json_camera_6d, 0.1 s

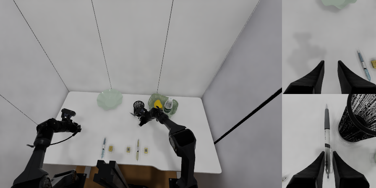R 5 185 1003, -42 32 85, 58 -62 53, 14. L -391 194 829, 13 21 97, 95 25 -18, 24. Camera 965, 2 -63 -78
{"right": {"position": [0.005, 0.185, 1.003], "rotation": [-0.695, -0.715, -0.071, 0.584, -0.619, 0.525], "gripper": 0.014}, "left": {"position": [-0.391, 0.194, 0.829], "rotation": [0.285, -0.943, 0.171, 0.950, 0.254, -0.181], "gripper": 0.024}}

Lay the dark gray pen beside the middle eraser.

{"right": {"position": [-0.021, 0.218, 0.977], "rotation": [-0.607, -0.785, 0.123, 0.711, -0.468, 0.525], "gripper": 0.009}, "left": {"position": [-0.391, 0.194, 0.829], "rotation": [0.285, -0.943, 0.171, 0.950, 0.255, -0.181], "gripper": 0.025}}
